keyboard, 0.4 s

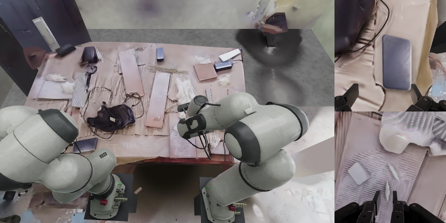R 141 1042 495, -5 99 9, 94 2 33, 24. L -542 1001 409, 20 97 10, 16 7 -98, 88. Camera 1109, 1 86 51, 100 -1 0

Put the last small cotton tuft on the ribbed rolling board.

R> d18 r72 w27 z59
